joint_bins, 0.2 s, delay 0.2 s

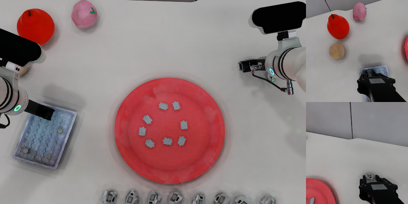R joints 55 95 -147 -51 -127 -37 218, 502 -187 29, 46 8 -89, 23 -97 3, 40. L joints -41 -77 147 71 108 44 -195, 374 282 29, 20 -7 -98, -35 -94 0, 19. Camera 109 38 780, 36 1 -93, 2 -100 0

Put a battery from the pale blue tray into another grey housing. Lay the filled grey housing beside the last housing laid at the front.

128 130 128 133 131 130 125 76 128 128 128 128 129 127 127 0
